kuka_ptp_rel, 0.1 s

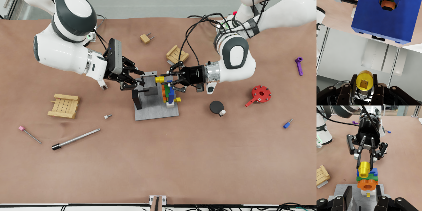R joints 17 9 16 -113 59 130 -101, 487 -51 329, -9 76 -64, 99 12 0, 46. L joints -143 -45 101 -124 -83 155 -52, 473 41 290, 3 -98 -20, 96 8 -26, 32. Camera 827 30 932, -34 -2 -94, 0 100 -2

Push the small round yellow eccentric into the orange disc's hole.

R: GRIP(46.3)
L: PTP_REL {A1 -0.62, A2 -0.02, A3 0.18, A4 0.43, A5 -0.05, A6 0.31, A7 -0.12}
L: GRIP(0.1)
